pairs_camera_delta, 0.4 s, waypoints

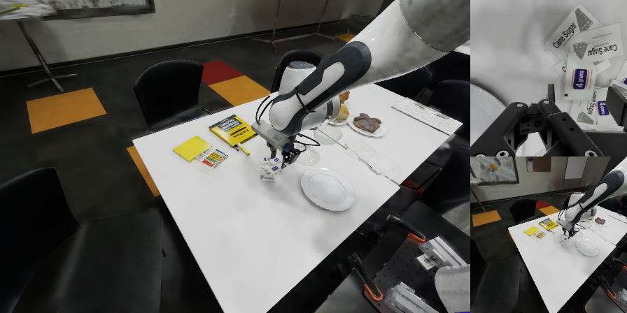R 160 17 782, -3 73 69, -56 -58 59, 56. Camera 611, 7 -69 -72

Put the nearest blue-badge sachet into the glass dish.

position x=-7 y=+23 z=+26 rotation rx=-0.1 ry=+0.8 rz=+2.0 grip=-1
